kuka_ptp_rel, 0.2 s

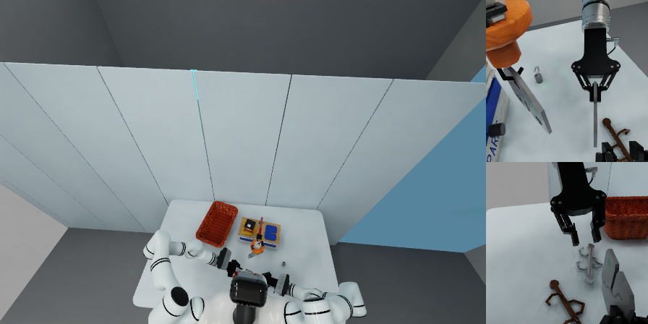R joints 16 82 -176 -75 -144 35 -183, 203 -85 80, 32 80 -50, 92 -39 -2, 5. L joints -52 -76 177 86 10 21 -47, 218 29 119, -9 -70 -71, -97 23 -10, 27. Camera -67 14 1340, 68 2 -73, 5 -100 2

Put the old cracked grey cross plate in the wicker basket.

R: PTP_REL {A1 -0.55, A2 0.06, A3 0.91, A4 -0.08, A5 -1.57, A6 -0.51, A7 0.50}
R: GRIP(0.0)
L: PTP_REL {A1 -1.76, A2 -1.10, A3 -0.28, A4 -3.76, A5 0.96, A6 4.52, A7 -2.01}
L: GRIP(26.2)
